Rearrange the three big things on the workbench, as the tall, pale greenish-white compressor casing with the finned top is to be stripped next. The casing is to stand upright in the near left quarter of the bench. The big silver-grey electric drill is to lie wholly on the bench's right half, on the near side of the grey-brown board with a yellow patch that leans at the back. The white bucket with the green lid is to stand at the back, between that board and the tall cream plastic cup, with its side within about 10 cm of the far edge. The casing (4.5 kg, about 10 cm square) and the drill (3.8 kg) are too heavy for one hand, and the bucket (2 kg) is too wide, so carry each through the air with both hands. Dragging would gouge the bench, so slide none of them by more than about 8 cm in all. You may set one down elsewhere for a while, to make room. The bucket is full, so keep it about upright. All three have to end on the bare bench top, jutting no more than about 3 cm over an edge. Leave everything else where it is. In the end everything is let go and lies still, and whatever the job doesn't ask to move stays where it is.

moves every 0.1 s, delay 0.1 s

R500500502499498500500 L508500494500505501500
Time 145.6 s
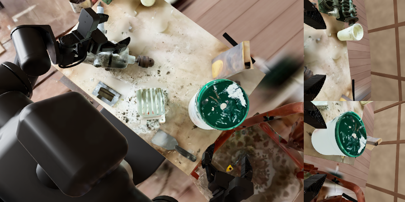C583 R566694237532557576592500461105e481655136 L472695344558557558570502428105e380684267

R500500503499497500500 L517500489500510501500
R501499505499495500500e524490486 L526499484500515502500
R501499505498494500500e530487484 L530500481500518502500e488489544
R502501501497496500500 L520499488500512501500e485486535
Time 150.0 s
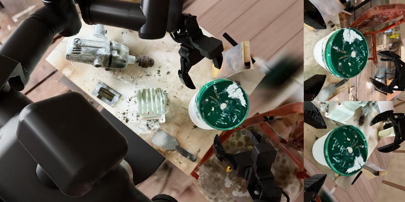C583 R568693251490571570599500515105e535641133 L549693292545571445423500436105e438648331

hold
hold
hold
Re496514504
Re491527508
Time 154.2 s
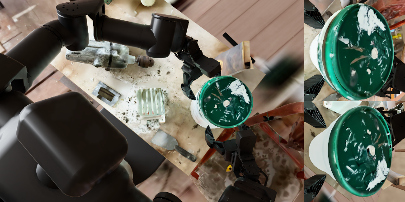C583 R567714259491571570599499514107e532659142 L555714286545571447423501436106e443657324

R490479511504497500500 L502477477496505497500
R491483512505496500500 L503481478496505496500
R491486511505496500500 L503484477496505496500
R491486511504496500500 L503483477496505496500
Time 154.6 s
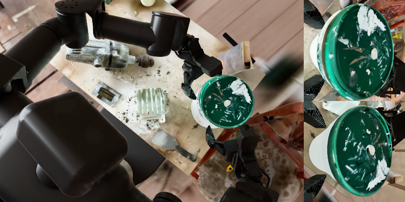C583 R567712259490571570599500514107e533658142 L554713286545572447423501436106e443655324

R491487511504496500500 L503483477496505496500
R491487511504497500500 L503483477496505496500
R491487511504497500500 L504484477496504496500
R491487511504497500500 L504484477496504496500
R492487511505497500500 L504484477496505497500
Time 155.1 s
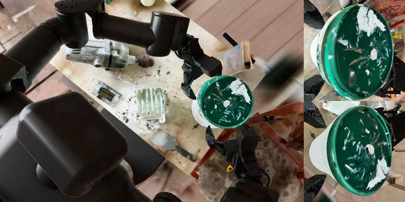C583 R567712259490571569599500514107e533658142 L554713286545572447423501436106e442655324

R492486512505496500500 L504483478496505497500
R492486512505496499500 L504484478496505497500
R492487511504496499500 L504484477496504496500
R492487511504497500500 L504484477496504496500
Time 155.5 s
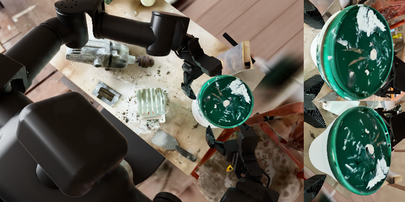C583 R567712259490571570599500515107e533658142 L554713286545572447423501436106e442655325

R491487511504497500500 L504484477496505496500
R489486512504496500500 L501482480496504497500
R487485514504496500500 L498481483496504497500
R483483518504495500500 L493479486496503497500
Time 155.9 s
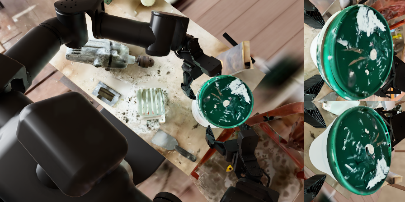C583 R566712259490571569599500515107e533658143 L553712287545572447423500436106e441655325

R480481520504495499500 L491478489497502496500
R478480525504494499500 L488478494497502496500
R475481529504494500500 L486478498496501497500
R475482532505493500500 L485480501496501497500
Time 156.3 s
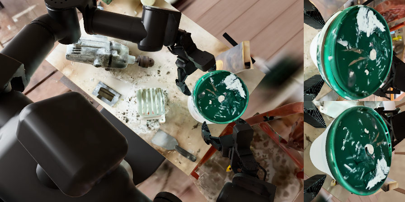C583 R560709265488571569598500518107e537660146 L547710292547572449426501433106e434654328

R475483533505493500500 L486481502497501496500
R476485533504493500500 L487483503497501496500
R477486534504493500500 L488484504497501496500
R477487535504494500500 L490485505497501496500
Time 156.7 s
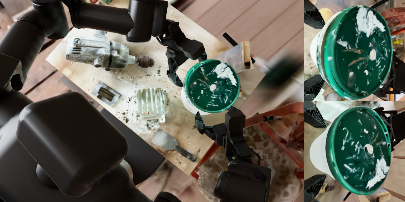C583 R554708275484571569597499523107e543663153 L540709301549572451429501430106e425653331

R478488535504494501500 L491485505497501496500
R478488536505494501500 L492486505496501496500
R479488536505494501500 L493486506497501495500
R479489536504493501500 L494486506497501496500
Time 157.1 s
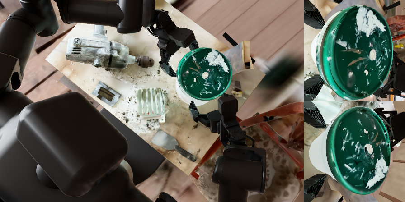C583 R549709285481571568596499527107e548666164 L533709311551572453432501426106e418652333

R480488537504493501500 L496486507497501496500
R480488538505494501500 L497486508497501495500
R480488538505494501500 L497486508497501495500
R480488538504493501500 L498487508497501496500
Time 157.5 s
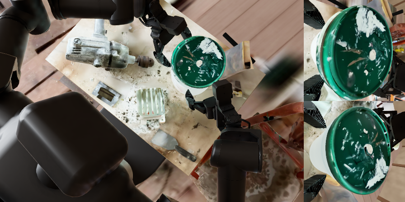C583 R545709297478571567595499532107e551669176 L528710322554572456436501423106e412651334

R481487538504493501500 L500486508497501496500
R481486538505493502500 L501485508497501495500
R481486538505493502500 L501485509497501495500e495502499
R481485539505493501500 L502485509497500495500
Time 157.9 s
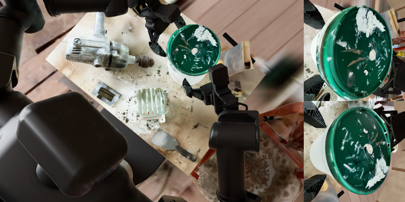C583 R543710308474571565593500537107e554671188 L524710332555572458440500420106e409650334

R482484540505493501500 L503485510498500495500
R482483540505493502500 L504484511498501495500
R482482540505492502500 L505484511498501495500
R483481540506492501500 L507483512498500495500
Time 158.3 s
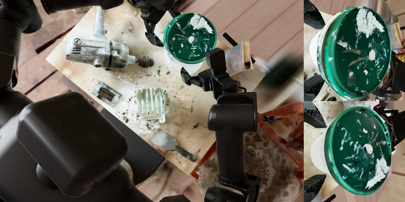C583 R541710320471572563591500541107e555670200 L521711343558572461444500417106e407649334

R483481540506492501500 L508483512498500495500
R483482540505492501500 L509482512499500495500
R483482540505492501500 L510482513499500495500
R484482540505492502500 L511482513499500495500
